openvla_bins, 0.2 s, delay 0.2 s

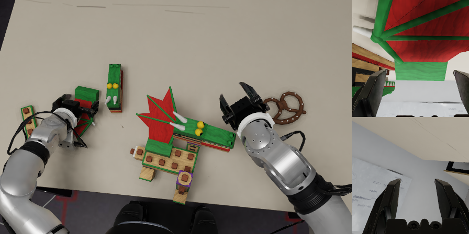R 115 -50 685, -22 -60 77, -82 54 19, 40. L -257 -47 940, 18 -47 87, -97 -22 8, 77. Camera 919, 0 -30 -95

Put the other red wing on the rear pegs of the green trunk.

128 128 128 128 128 128 124 128 127 130 128 128 128 240
